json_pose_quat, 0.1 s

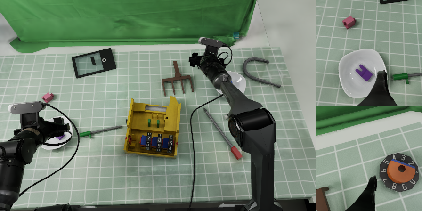R 590 -203 70, 64 -13 -76, -23 -97 -3, 82. L 264 326 196, 64 8 -76, 12 -99 0, 52. Camera -1 -1 860, 44 0 -90, 0 -100 0
{"right": {"position": [0.590, -0.203, 0.070], "rotation": [0.026, 0.930, -0.112, 0.348], "gripper": 0.082}, "left": {"position": [0.264, 0.326, 0.196], "rotation": [0.020, -0.938, -0.055, -0.343], "gripper": 0.052}}

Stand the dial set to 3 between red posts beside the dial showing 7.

{"right": {"position": [0.591, -0.200, 0.060], "rotation": [0.052, 0.929, -0.151, 0.335]}, "left": {"position": [0.264, 0.326, 0.197], "rotation": [0.020, -0.937, -0.055, -0.343], "gripper": 0.053}}
